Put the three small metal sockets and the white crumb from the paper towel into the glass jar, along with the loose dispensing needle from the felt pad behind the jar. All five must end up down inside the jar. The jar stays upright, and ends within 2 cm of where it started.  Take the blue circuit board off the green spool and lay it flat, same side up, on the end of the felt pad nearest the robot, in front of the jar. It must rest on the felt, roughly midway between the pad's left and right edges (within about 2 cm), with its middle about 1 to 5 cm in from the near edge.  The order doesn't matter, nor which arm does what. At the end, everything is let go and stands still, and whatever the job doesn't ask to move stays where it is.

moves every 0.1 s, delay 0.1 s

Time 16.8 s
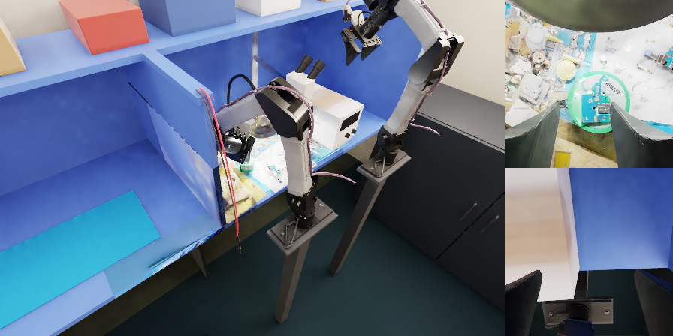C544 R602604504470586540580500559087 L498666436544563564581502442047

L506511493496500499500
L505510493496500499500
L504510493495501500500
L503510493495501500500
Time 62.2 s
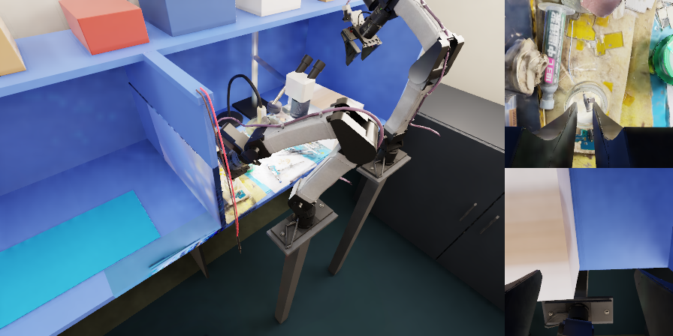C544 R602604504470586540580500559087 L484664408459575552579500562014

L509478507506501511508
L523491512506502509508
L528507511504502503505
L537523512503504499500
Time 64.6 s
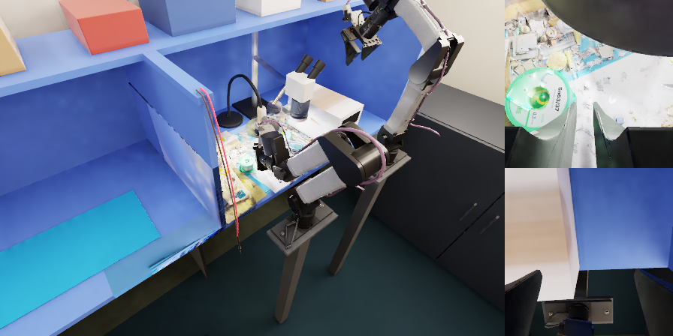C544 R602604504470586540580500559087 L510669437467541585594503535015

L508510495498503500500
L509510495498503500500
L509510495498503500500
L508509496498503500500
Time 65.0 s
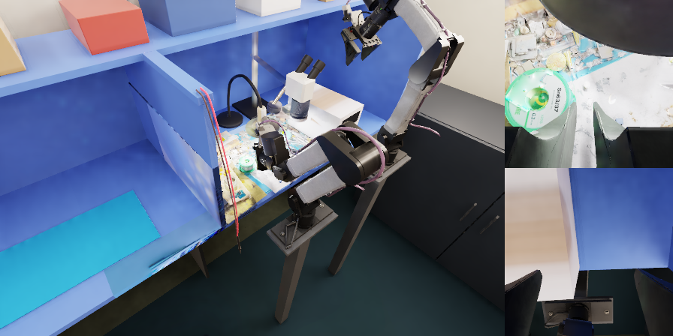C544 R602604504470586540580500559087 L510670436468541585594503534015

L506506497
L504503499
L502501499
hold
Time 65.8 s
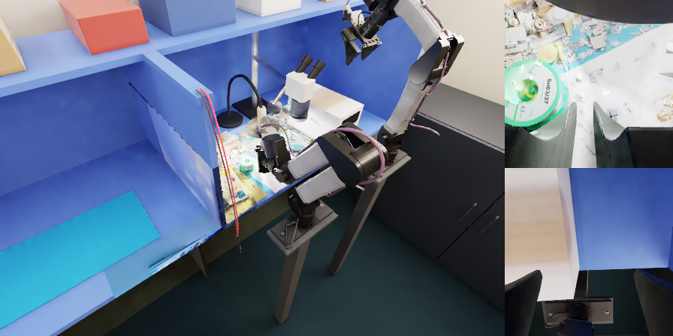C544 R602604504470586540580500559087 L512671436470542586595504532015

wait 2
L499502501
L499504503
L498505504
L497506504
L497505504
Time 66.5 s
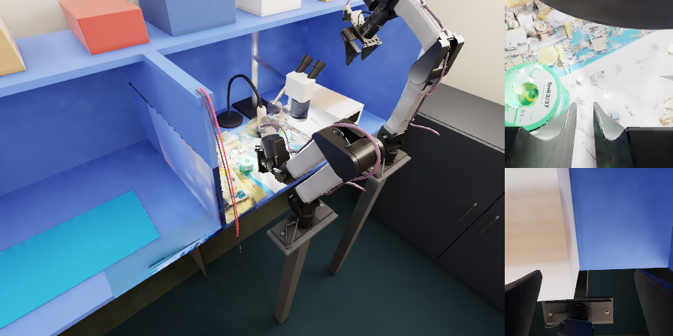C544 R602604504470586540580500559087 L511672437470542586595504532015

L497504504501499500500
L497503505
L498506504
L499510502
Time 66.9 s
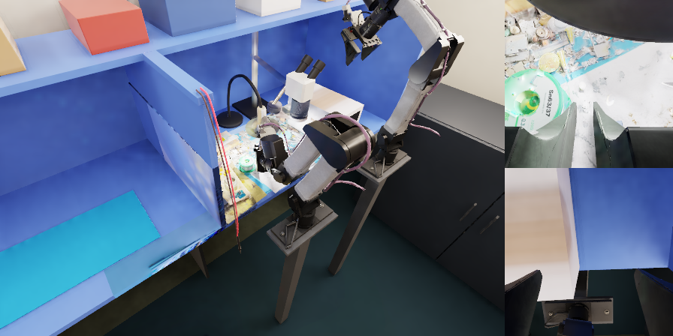C544 R602604504470586540580500559087 L510673438469540586595504532015

L499510502498499498500
L500508501
L500504501
L500504500
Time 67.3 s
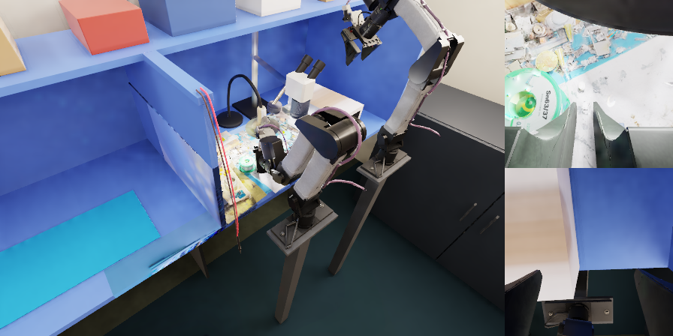C544 R602604504470586540580500559087 L510674439470541586595504532015

L500504500
L500503500
L500503500
L500503500
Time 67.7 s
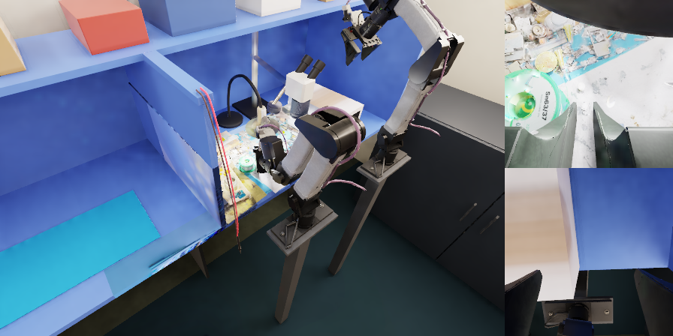C544 R602604504470586540580500559087 L510674439470540586595504532015

L500503500
L500503500499500499485
L500503500499500499485
L498502499499499500495
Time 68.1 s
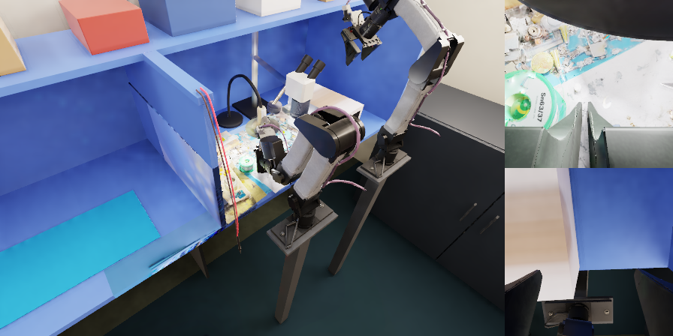C544 R602604504470586540580500559087 L511674439471540587595503531005

L498502498
L497502498
L496494500501499502496
L495486502504499504496
L495486502504499504496
L494487503504499504496
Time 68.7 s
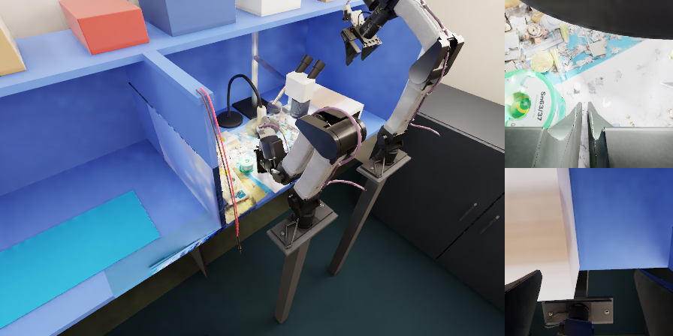C544 R602604504470586540580500559087 L511674439470540587595503531005

L495490503504499503496
L495490502503499503496
L495491502503499503496
L495491502503499503496
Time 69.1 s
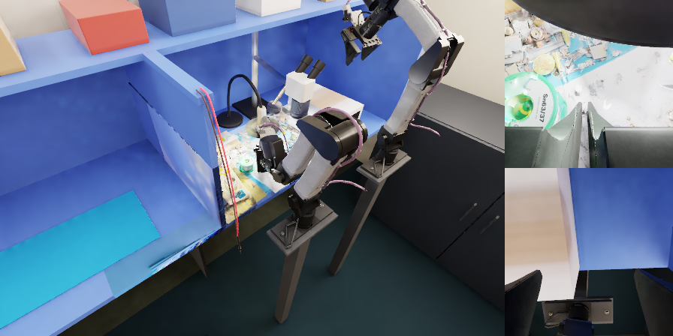C544 R602604504470586540580500559087 L511673439470540587595503531005

L496492502503499503496
L497493502502500502496
L498496501
L499498500
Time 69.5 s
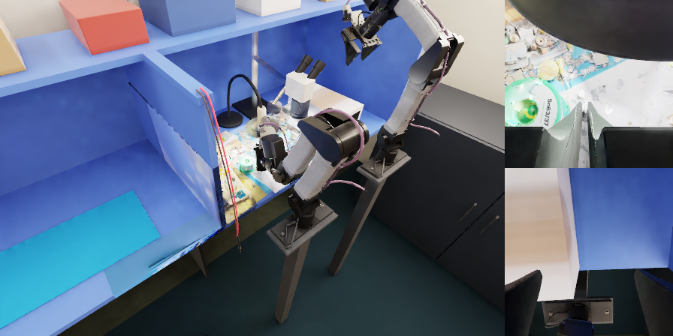C544 R602604504470586540580500559087 L510671440469537588595504532005

hold
hold
hold
hold
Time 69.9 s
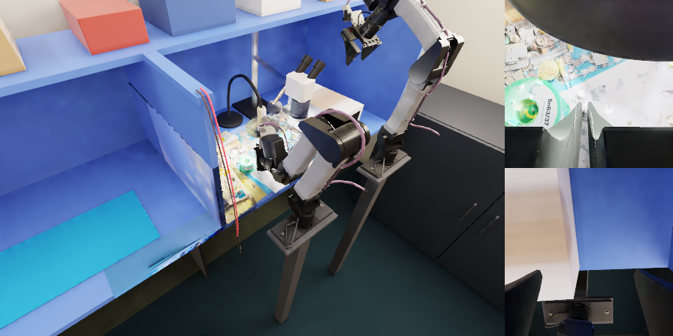C544 R602604504470586540580500559087 L510672440469537587595504532005

L499499501
L498499501
L500497498
L503495495499500499496
L504494494
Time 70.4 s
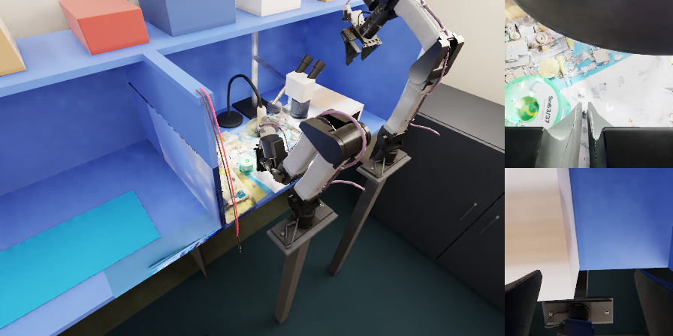C544 R602604504470586540580500559087 L511672438469540586595504532005

L503493496500500500496
L503497496
L504498495499500499496
L502492497501500500496
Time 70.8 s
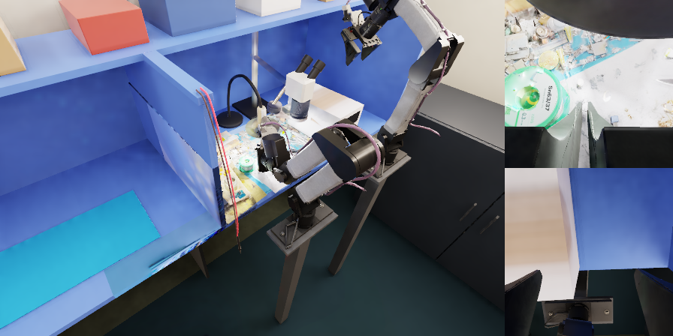C544 R602604504470586540580500559087 L512671436469541586595504532005

L501486498503499501496
L497473497505498503496
L494462496506496503496
L483459490502494503496
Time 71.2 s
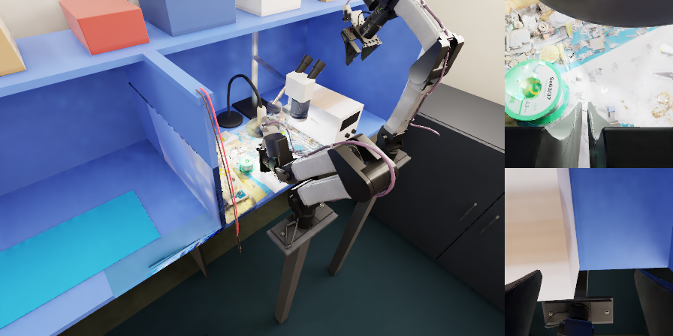C544 R602604504470586540580500559087 L513666433468540586594504533005

L474462485497492502496
L475472486495494502496
L474478487495495501496
L471482485494495500496
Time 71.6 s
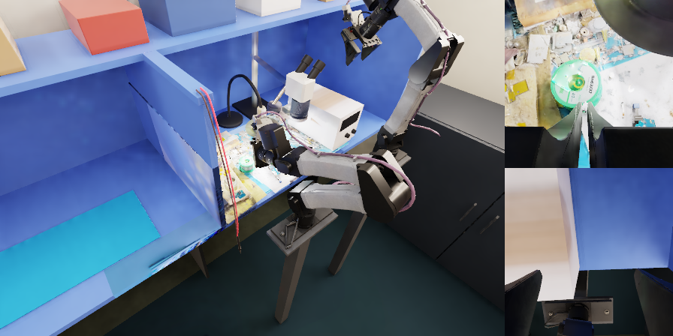C544 R602604504470586540580500559087 L504657427458545579590507544005

L467485483492493499496
L467486482492494498496
L466487481493494498496
L465486480493494498496
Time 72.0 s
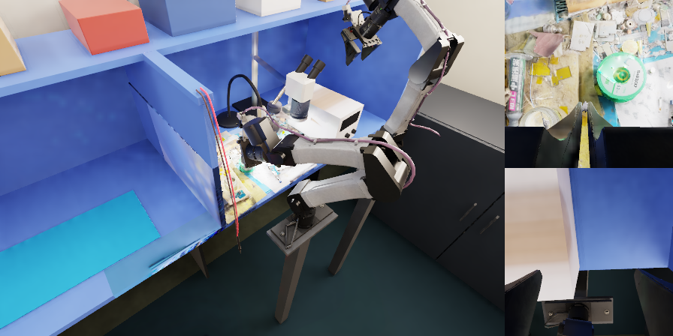C544 R602604504470586540580500559087 L492654418451555567583508554005

L478489489496498500496
L479492488496497499496
L478496484495496497496
L480496488497496497496
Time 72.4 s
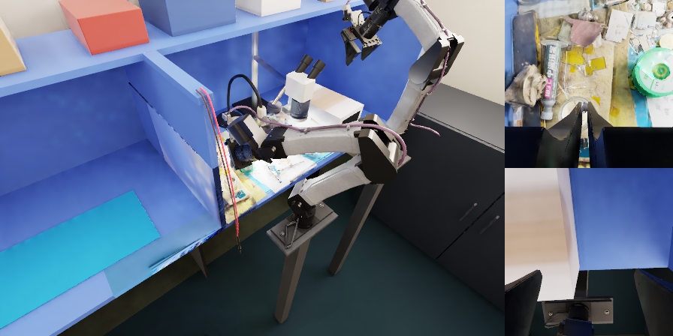C544 R602604504470586540580500559087 L484654411449563558579509560005

L489502496498500497496
L497508502499502495496
L500514503498502493496
L501515503499501493496
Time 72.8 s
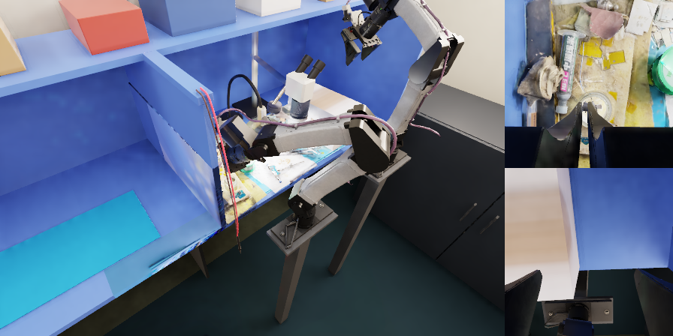C544 R602604504470586540580500559087 L482657409451568555579507561005

L500509503500501495496
L501508502500500496496
L501508502500500496496
L501510502499500495496
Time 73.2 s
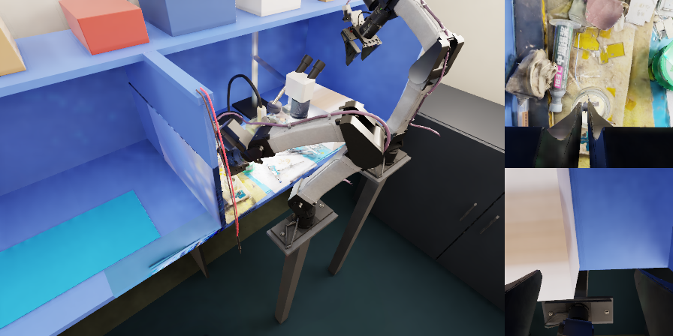C544 R602604504470586540580500559087 L483660409454571554579505561005

L501509501500500495496
L502508501500499496496
L502508501500499496496
L503510501499499495496
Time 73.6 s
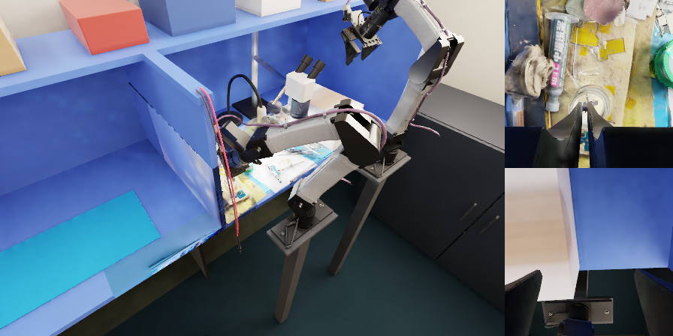C544 R602604504470586540580500559087 L483662409456573553579503561005

L503510500499499495496
L502508501500499496496
L502506501500499497496
L502505501
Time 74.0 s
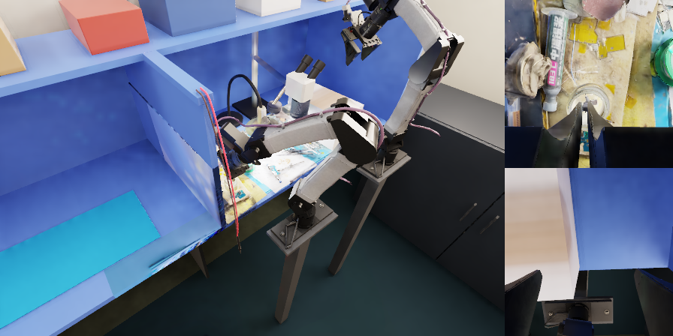C544 R602604504470586540580500559087 L483664409458574552579502561005

L502504501
L502504501
L502504501
L502504501
L501502501
hold
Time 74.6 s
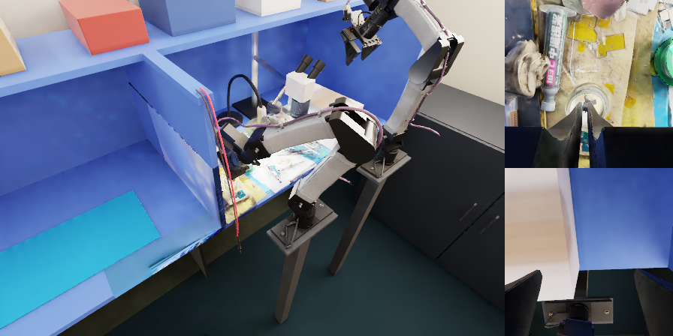C544 R602604504470586540580500559087 L483665409459575552579500562005

hold
hold
hold
L500500500500500500514
L500500500500500500505
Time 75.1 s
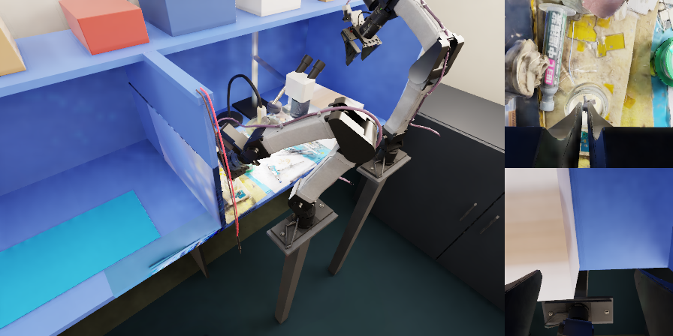C544 R602604504470586540580500559087 L483665409459575552578500562006

hold
hold
hold
hold
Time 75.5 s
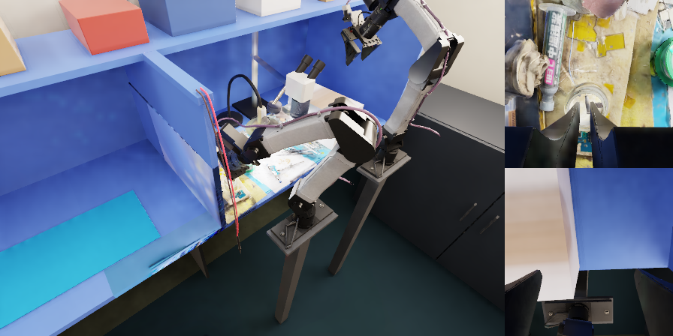C544 R602604504470586540580500559087 L483665409459575552578500562009

hold
L498487501502500506500
L496474501504500511500
L510478506504497513513
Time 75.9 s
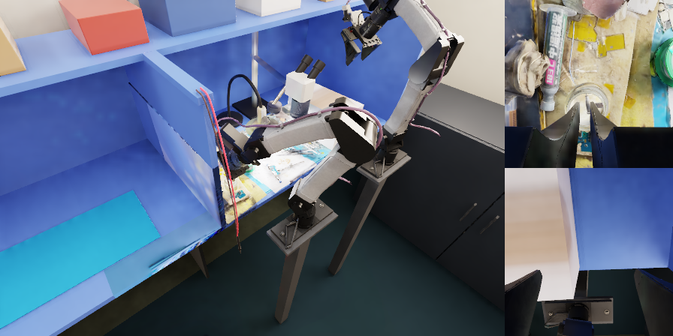C544 R602604504470586540580500559087 L483662409456573553578502562009

L525490511504495511513
L526505507502495504508
L526513506502494501500
L527515511503495503500
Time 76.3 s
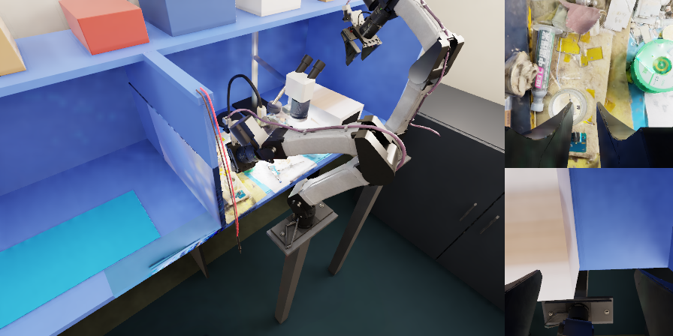C544 R602604504470586540580500559087 L489658413447564555577508564021

L535516515504497504500
L534518515505496505494
L531520513506495505494
L529522512506495504495
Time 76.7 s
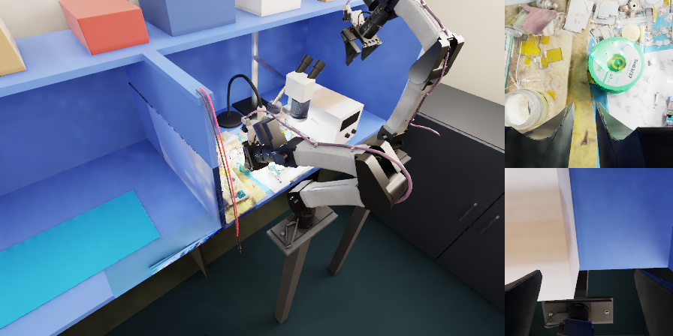C544 R602604504470586540580500559087 L503662422447556564580509559016

L524523513506495505500
L518521513506494506500
L514523508504494504500
L507521499501493503500
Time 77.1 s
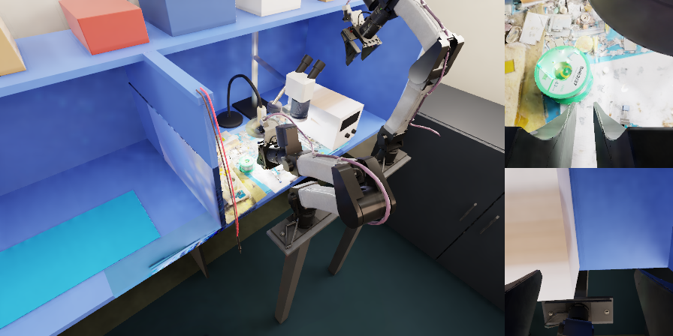C544 R602604504470586540580500559087 L512666431445544571581508558015

L502516500500495503500
L501511503501497503500
L503511504
L504512501499499502500
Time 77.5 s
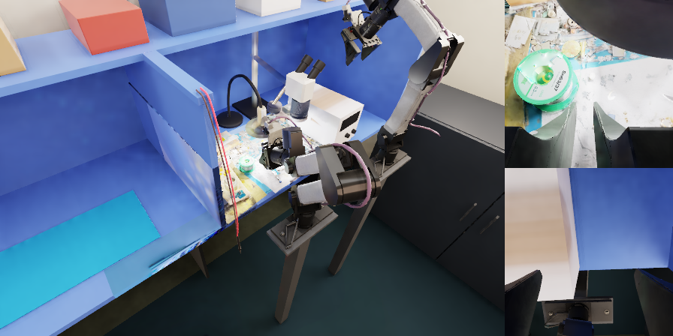C544 R602604504470586540580500559087 L513668435443541571580508560015

L503510500
L502508499499500502500
L502507499
L503506501499501501500
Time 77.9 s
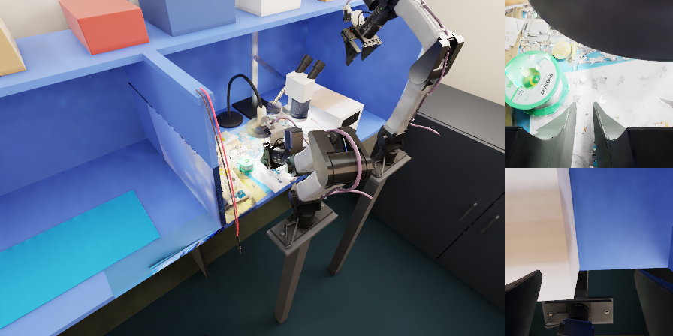C544 R602604504470586540580500559087 L514670437443540572580508559015

L503505501499502501500
L502504500
L502504498
L502503498
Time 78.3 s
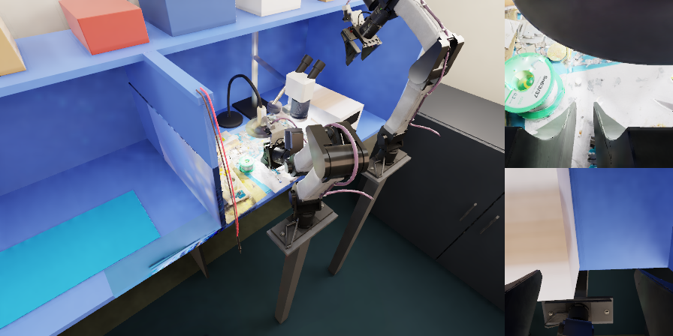C544 R602604504470586540580500559087 L514670438443539572580508559015

L502503498
L502502498
L502502498
L501502497
L501502497
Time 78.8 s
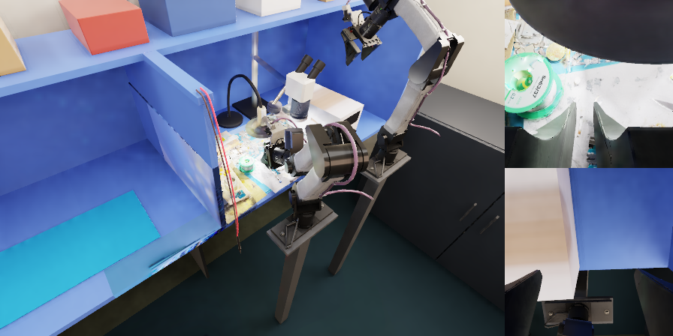C544 R602604504470586540580500559087 L514670438443539572581508559015

L501502498
hold
hold
hold
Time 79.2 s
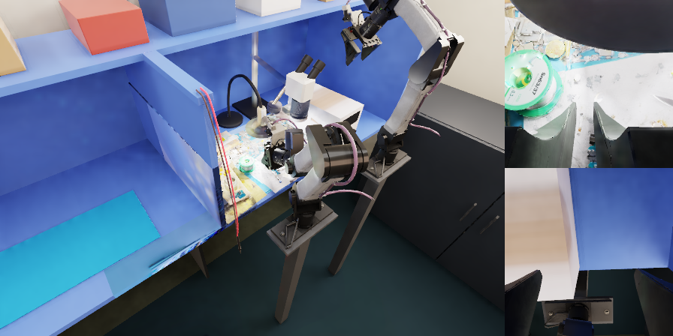C544 R602604504470586540580500559087 L515671437444540572581509558015

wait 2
L498501499500499500500
L497503499
L496505500500498500500
L495507500
